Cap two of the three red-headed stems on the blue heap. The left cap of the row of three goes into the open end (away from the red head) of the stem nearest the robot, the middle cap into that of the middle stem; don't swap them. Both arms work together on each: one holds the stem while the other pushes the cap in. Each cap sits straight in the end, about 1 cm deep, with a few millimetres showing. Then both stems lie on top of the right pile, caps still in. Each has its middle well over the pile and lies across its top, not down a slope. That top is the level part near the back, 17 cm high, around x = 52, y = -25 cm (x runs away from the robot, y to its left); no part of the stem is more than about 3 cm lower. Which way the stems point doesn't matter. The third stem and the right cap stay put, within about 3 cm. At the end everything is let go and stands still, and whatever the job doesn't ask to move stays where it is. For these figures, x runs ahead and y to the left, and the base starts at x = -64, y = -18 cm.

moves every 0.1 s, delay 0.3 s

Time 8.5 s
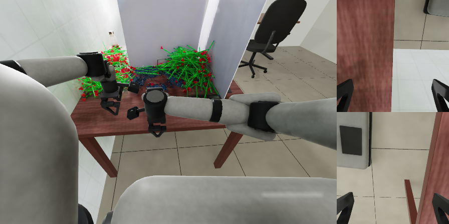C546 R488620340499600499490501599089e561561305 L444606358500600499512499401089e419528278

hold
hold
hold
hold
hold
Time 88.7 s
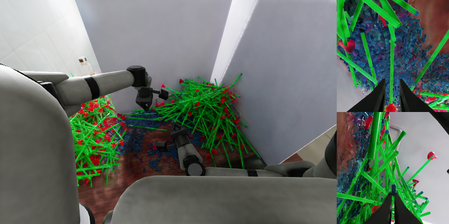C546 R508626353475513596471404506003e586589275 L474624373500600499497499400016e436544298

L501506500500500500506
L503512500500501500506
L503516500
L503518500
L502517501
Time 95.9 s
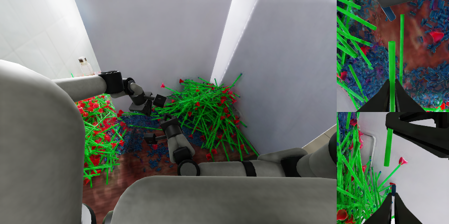C546 R498608352475513596472404506003e583585281 L479616356527596505471513405005e419537281

L503497501
L503497501
L503497501
L503498500
L502498500
hold
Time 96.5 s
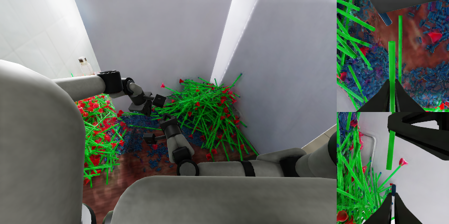C546 R497608352475513596472404506003e583585282 L479615356527596505471513405005e419537281

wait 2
R499501500
R497503500
R496504500
R496503500
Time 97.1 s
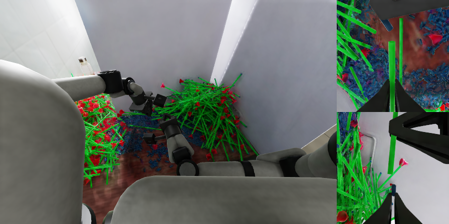C546 R497608352475513596472404506003e583585282 L480615355528596505470514406005e419537281

R496501500
R495500501
R494500501
R495501502
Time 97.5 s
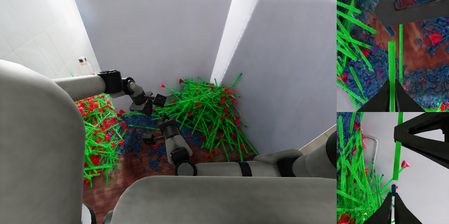C546 R496610352475514596471404507003e581586282 L480615355528596505470514406005e419537281

R497501501
hold
hold
hold
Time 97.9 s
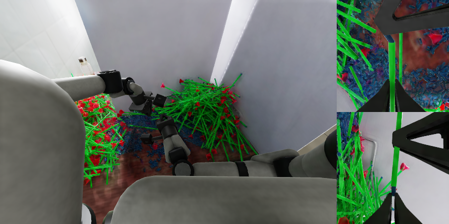C546 R494610353475513596472404506003e580587282 L480615356528596505471514405005e419537281

R499500501
R499500502
R498500504
R499500505
R498501504 L501501496498495499496
R498501502 L501502493497489498496
R498502500 L502502490496487498496
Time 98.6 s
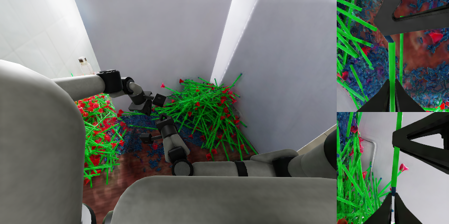C546 R494609354475513596472404505003e579587282 L479615356527596506473514405005e419536280

R497502499 L503501490496488498496
R498502499 L504501493497493499496
R499502498 L505501493497494499496
R499502497 L506501492497492498496
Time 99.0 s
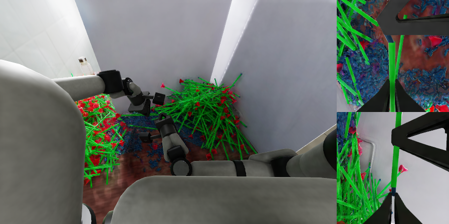C546 R493610354475512596472404505003e578587282 L478615354527596507489511401005e418536280

R499502497 L506501491497491498496
R499503498 L505501493497494498496
R500502498 L505501492497494498496
R500502497 L506501492496492498496
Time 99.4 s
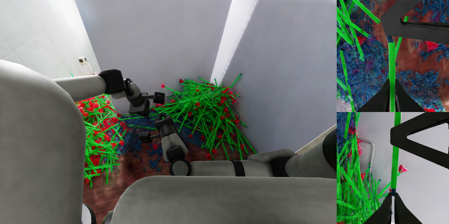C546 R493609354476512596472404505003e578588282 L478615353527596508501508400005e418536280

R500502497 L506501491496490498496
R500503497 L505502493497493499496
R500503497 L506501493497494499496
R500502496 L506501493497492498496
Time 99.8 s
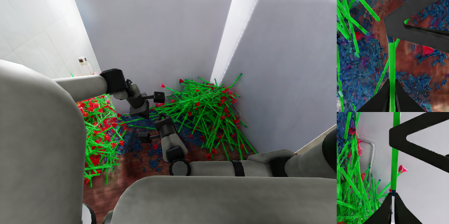C546 R492610354475512596472404505003e578588282 L478615351527596508514504401005e418536280

R500502496 L507501492497490498496
R500503496e500504495 L505501494497493499496
R500502497e500505495 L504501497498498499496
R499503496 L503501499
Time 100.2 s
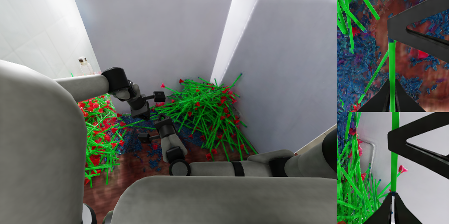C546 R492610353476512596472404505003e578588282 L479615349527596508527501404005e418537280

R499502497 L503500501
R499501497 L503499501
R499501498 L503499501
L503499501
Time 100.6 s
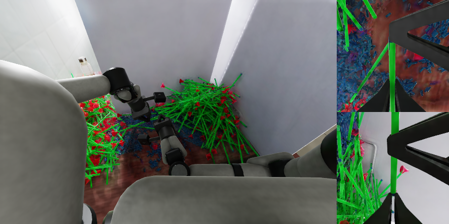C546 R492610352476513596472404505003e577589281 L479616348527596507528499404005e418538280

L502499501
L502499501
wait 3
R500500499500500500519
R500500500500500500519
R499500500500500501515
R498497500
R498497499
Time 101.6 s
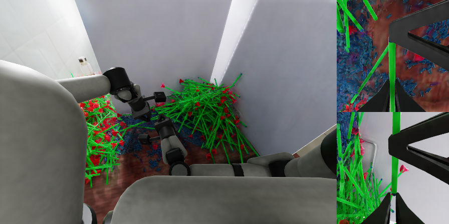C546 R493612353477514596471405506019e578589281 L479615348528596508528500404005e418538280

R498497500
R498497500
R499495500
R500493501
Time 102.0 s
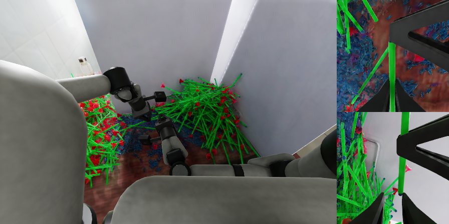C546 R493612353477514596471405506020e578589280 L479615348528596508528500404005e418538280

R503492503
R507493505
R513494508 L499501499
R518500508 L495502500
R516500508500502498494 L495501500
R510499505500502499494 L495501500
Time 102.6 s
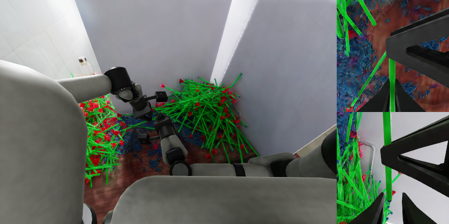C546 R492609352474513596473404506020e579589281 L481615348528596508527500404005e419538281

R507500503 L496501500
R507501503 L497501500
R507502503
R507502503
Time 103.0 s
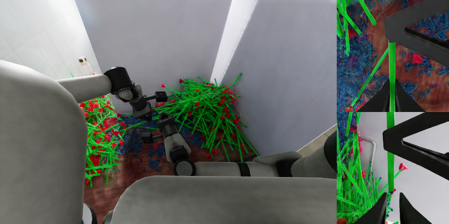C546 R495609353474513596472404506014e581588280 L480615348528596508527500404005e419538280

R506501503500502499486
R504500503500501499486
R502499502
hold
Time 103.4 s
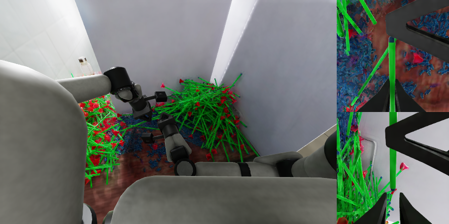C546 R496609353475514596472404507003e581587280 L480615348528596508527500404005e419538280

hold
hold
R497501499
R495502498
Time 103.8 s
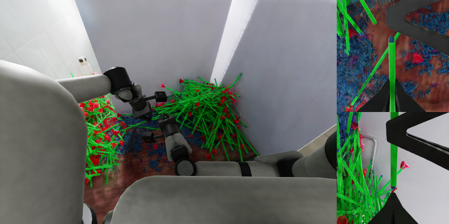C546 R496609354475514596471404507000e581587281 L480615348528596508527500404005e419538280

R492501497
R490502496
R490502496
R491502496
R493503495
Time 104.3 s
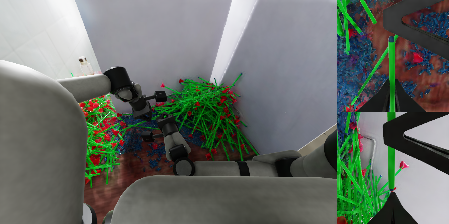C546 R495609355476513596472404506000e580588281 L480615348528596508527500404005e418538280

R495504495
R499503496
R501502497
R502501497
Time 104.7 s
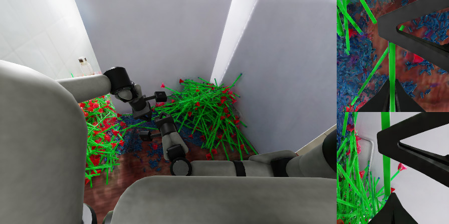C546 R494608355477513596472404506000e579588282 L480615348528596508527500404005e418538280

R505501499
R505499499
R504499499
R501500498
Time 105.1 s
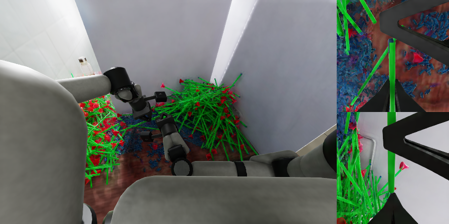C546 R495609355477514596471404507000e580588281 L480615348528596508527500404005e418538280

hold
R498498499
R498498499
R498498499
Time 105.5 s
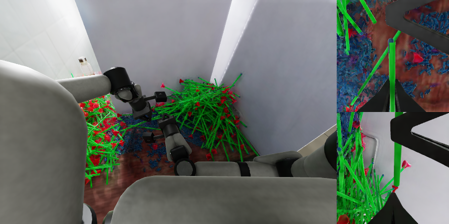C546 R496610354476514596471405507000e581587281 L480615348528596508527500404005e418538280

hold
hold
hold
L500496502500501501496
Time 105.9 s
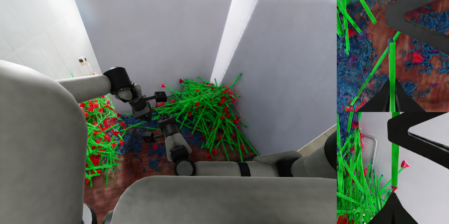C546 R496609354476514596471404507000e581587281 L480615348528596508527500404005e419538280

L501492503500503502496
L502481506500508504496
L503471510500511505496
L505464515501513506496
L506463515501514507496
L507465513500514506496
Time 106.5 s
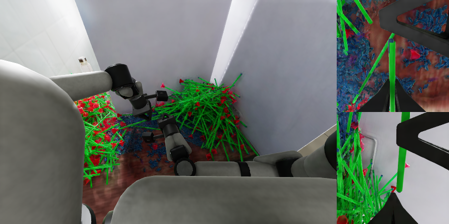C546 R496609354476514596471404507000e581587281 L480610349524597502519498402005e420534282

L506466513501514506496
L503475509501510505496
L503485505500506503496
L501494502
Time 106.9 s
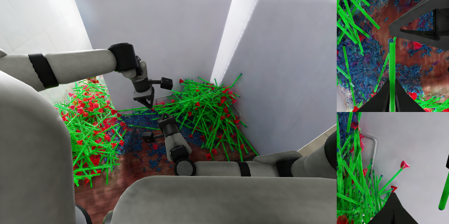C546 R496609354476514596471404507000e581587281 L482596354516599499499499400005e424527285

L501498501
hold
hold
L503500504501501500496e502501503
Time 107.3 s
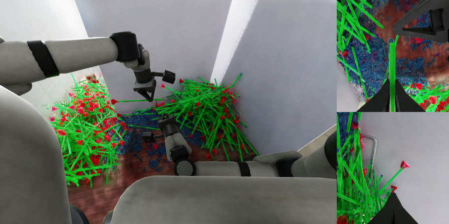C546 R496609354476514596471404507000e581587281 L483593355514599498495499400005e426525286

L510502513503502501496e507505509
L521505525507503501496e514511518
L535506534510504500496e522517526
L548507541512505499496e530522531
L558507544513506499496e538525534
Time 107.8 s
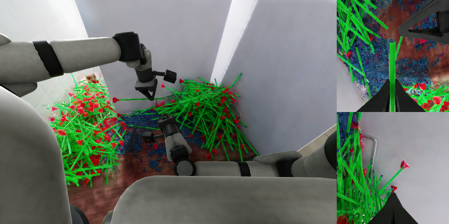C546 R496609354476514596471404507000e581587281 L486593360512599502493503400005e429527290

L568505543514507498496e545526533
L576502538515507497496e550525530
L580499532515506497496e554523525
L581495525514506497496e556521520
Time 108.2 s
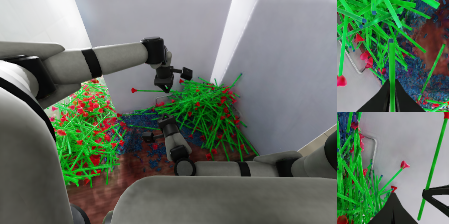C546 R496609354476514596471404507000e581587281 L506596377513597519485521403005e443535301

L578492519512506496496e554517515
L570490512511505496496e549513509
L559491507509504497496e541509505
L546492503507503497496e532506502
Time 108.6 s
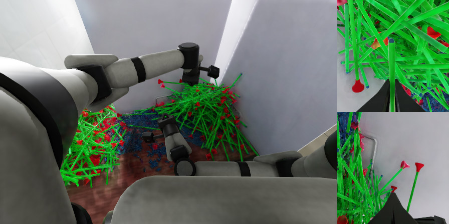C546 R496609354476514596471404507000e581587281 L539594389518591538478541412005e464543310

L528494502505501498496e519504501
L511497502e508502500
L501499502
L498500503
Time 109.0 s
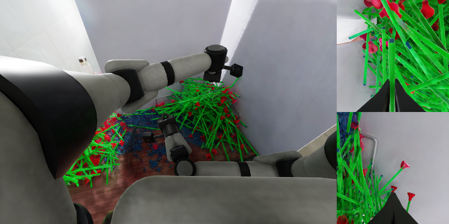C546 R496609354476514596471404507000e581587281 L555591390522587544475549416005e475545311

L498500503
L498500503
L498500503
L499500502
hold
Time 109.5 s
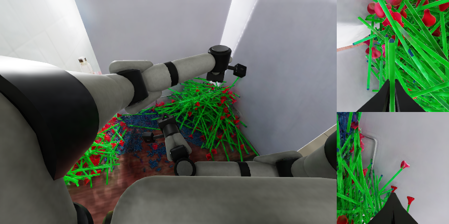C546 R496609354476514596471404507000e581587281 L555591390523587545475549417005e477545311

hold
hold
hold
L500505502
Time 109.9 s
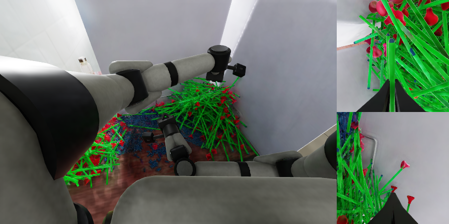C546 R496609354476514596471404507000e581587281 L555591391522586545476550416005e477546311

L500510504
L501513504
L504511503
L505508502
L505505500
L504505500
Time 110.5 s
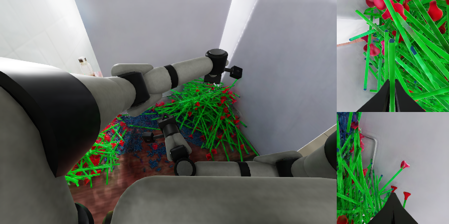C546 R496609354476514596471404507000e581587281 L553596393521587545478549416005e478548311

L504505501
L503506501
L504506501500501501496
L504505501
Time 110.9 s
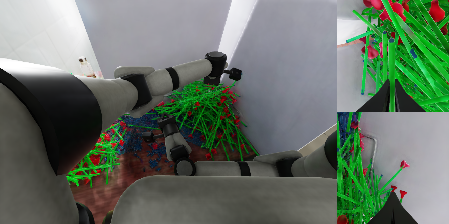C546 R496609354476514596471404507000e581587281 L554598394522587545477550416005e479549311

L505504500
L505503500
L504504500
L504504500
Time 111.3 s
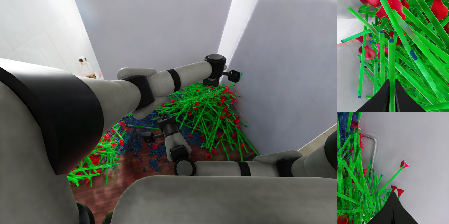C546 R496609354476514596471404507000e581587281 L554601395521587545477549416005e481549311

L504504500
L503504501
L504503501
L504502500
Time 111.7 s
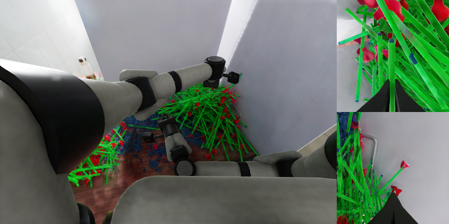C546 R496609354476514596471404507000e581587281 L554603395521587545477549416005e481550311

L504502499
L504503498
L503504498
L503503499
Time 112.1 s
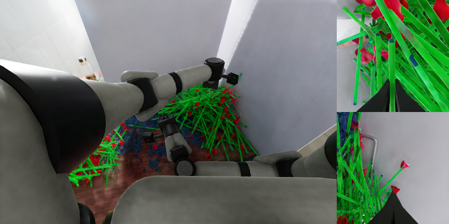C546 R496609354476514596471404507000e581587281 L554604396521587545477549416005e482551310

L503501499
L504501498
L504500498
L504500498
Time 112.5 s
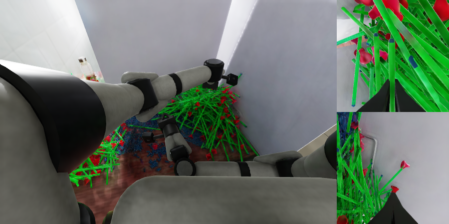C546 R496609354476514596471404507000e581587281 L554605396520587546477550416005e482551310

L504500497
L504500498
L503500498
L503500498
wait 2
R500500500500500500516 L501500499500499500514
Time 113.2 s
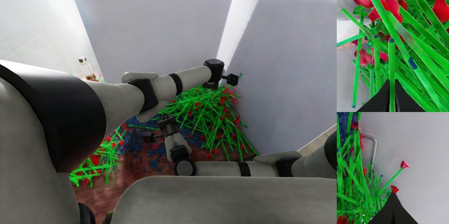C546 R496609354476514596471404507000e581587281 L554605396521587546477550416005e482551310

R500500500500500500516 L500501499500499500512
R500500500500500500514 L500501500500500500510
L497500502
L497499502
L498499501
